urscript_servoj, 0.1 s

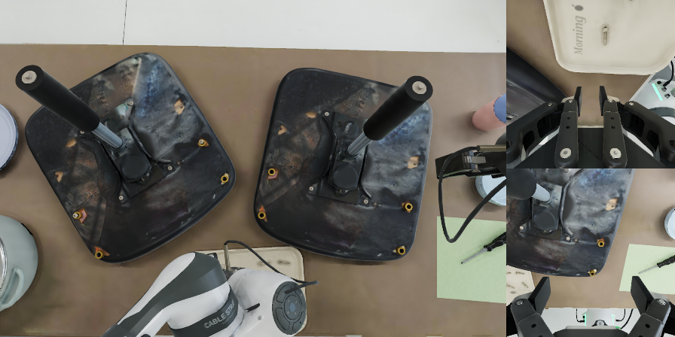R joints 1 -2 5 -93 0 89 6, 530 -345 344, -5 -2 -100, 2 -100 2, 88. L joints -19 1 -37 -125 16 99 23, 305 126 104, -7 50 -86, -99 -13 0, 26. Camera 450 15 874, 15 -1 -99, 1 -100 1
servoj([0.0182, -0.0319, 0.0801, -1.6277, -0.0074, 1.5496, 0.0966]) # right
rq_move(0) # right
servoj([-0.3331, 0.0254, -0.6476, -2.1737, 0.2730, 1.7215, 0.4056]) # left
rq_move(178) # left

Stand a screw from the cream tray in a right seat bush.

servoj([-0.4004, 0.2149, -0.6678, -2.0597, 0.3460, 1.6390, 0.2459]) # left
rq_move(180) # left
